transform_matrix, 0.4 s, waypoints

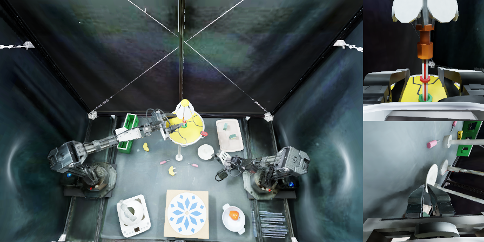R 148 -204 35, 37 66 -65, 32 57 76, 4. L 248 6 318, 38 -92 -7, -92 -39 0, 42. Camera -204 -2 1250, 43 0 -90, 1 -100 1
right matrix: -0.872 0.317 0.373 0.148 0.489 0.570 0.660 -0.204 -0.003 0.758 -0.652 0.035; gripper: 0.004
left matrix: 0.029 -0.923 0.384 0.248 -0.060 -0.385 -0.921 0.006 0.998 0.004 -0.066 0.318; gripper: 0.042

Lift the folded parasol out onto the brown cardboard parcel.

right matrix: -0.873 0.324 0.364 0.145 0.487 0.593 0.641 -0.212 -0.008 0.737 -0.676 0.027; gripper: 0.000
left matrix: 0.033 -0.927 0.375 0.249 -0.060 -0.376 -0.925 -0.009 0.998 0.008 -0.068 0.317
